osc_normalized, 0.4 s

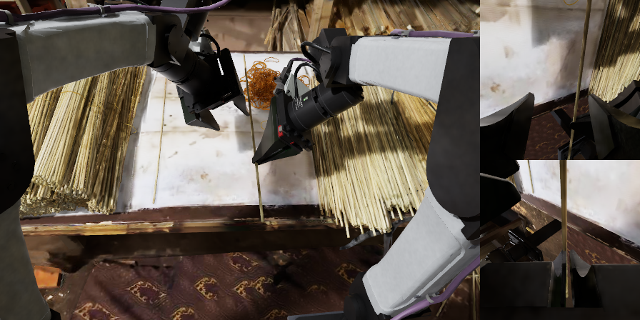R 287 -102 112, 12 66 -74, -2 -75 -67, 4. L 369 -52 134, 33 -51 -79, 0 -84 54, 62. Camera -75 -4 571, 61 -11 -79, -10 -99 6

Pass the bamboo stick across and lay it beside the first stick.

[0.014, 0.040, -0.060, 0.005, 0.019, -0.003, 1.00, 0.056, -0.073, -0.168, 0.011, 0.010, 0.002, -0.29]
